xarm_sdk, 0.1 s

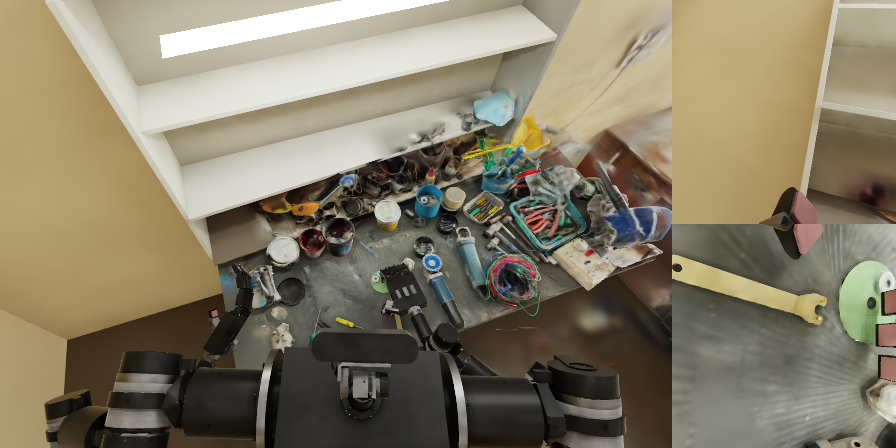R 465 -139 44, 24 83 -51, 83 -45 -34, 92, tips -33 88 164, 15 185 207, 7 210 182, 8 230 153. L 360 488 231, 80 2 -60, -60 2 -80, 122, tips -34 -91 164, 70 -223 214, 64 -250 188, 61 -267 155. Camera -111 25 1467, 55 4 -84, 3 -100 -2
right.set_servo_cartesian([464.6, -139.2, 43.8, -146.6, -52.2, 34.1])
right.set_gripper_position(669)
right.move_thumb(-32.6, 88.1, 163.6)
right.move_index(14.6, 185.1, 206.6)
right.move_middle(7.0, 209.9, 182.1)
right.move_ring(7.5, 230.3, 153.3)
left.set_servo_cartesian([360.0, 488.5, 230.8, -127.0, 1.5, -89.6])
left.set_gripper_position(850)
left.move_thumb(-34.3, -91.0, 163.9)
left.move_index(70.4, -223.3, 214.3)
left.move_middle(64.5, -249.6, 188.3)
left.move_ring(60.9, -266.7, 154.9)

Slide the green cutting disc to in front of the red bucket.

right.set_servo_cartesian([469.0, -137.1, 59.9, -146.4, -52.5, 34.1])
right.set_gripper_position(670)
right.move_thumb(-32.3, 87.9, 164.1)
right.move_middle(6.7, 209.9, 182.2)
right.move_ring(7.7, 230.4, 153.4)
left.move_index(70.3, -223.3, 214.3)
left.move_middle(63.8, -249.4, 188.3)
left.move_ring(60.7, -266.7, 154.9)
